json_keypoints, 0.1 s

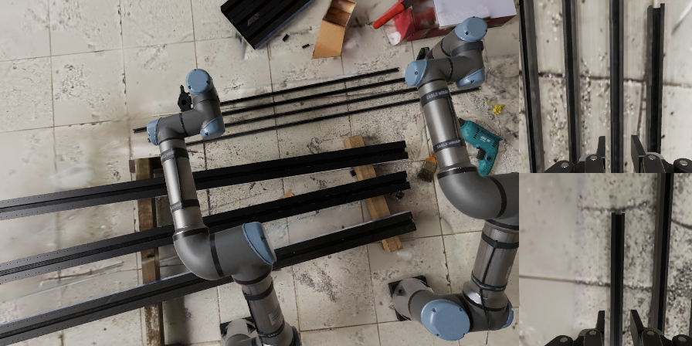R 833 -572 46, 0 0 -100, -100 2 0, 27. L 859 242 47, 0 0 -100, 100 -4 0, 27. Camera 487 147 1198, 9 -2 -100, -23 -97 0
{"right": {"points": [833.4, -572.7, 166.4, 856.5, -572.9, 46.3, 809.6, -571.8, 46.5]}, "left": {"points": [859.6, 242.1, 166.8, 882.8, 241.3, 46.7, 835.7, 242.9, 46.9]}}

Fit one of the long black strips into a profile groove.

{"right": {"points": [833.1, -571.1, 159.5, 855.9, -571.1, 39.5, 809.8, -570.0, 39.6]}, "left": {"points": [859.8, 244.4, 160.8, 882.7, 243.6, 40.7, 836.2, 245.3, 40.8]}}
